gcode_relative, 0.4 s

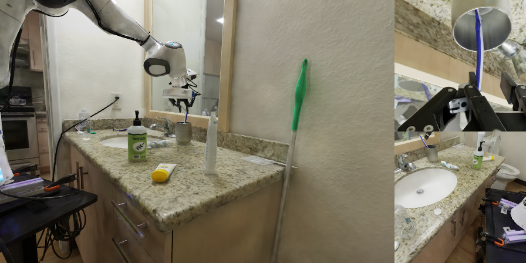R 653 -364 174, 59 15 -79, -23 97 1, 36. Camera -282 -843 221, 91 39 -15, 40 -92 4

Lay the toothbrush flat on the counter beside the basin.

G91 G1 X13.7 Y1.8 Z-18.0 A0.8 B0.0 C-0.9 S35.9
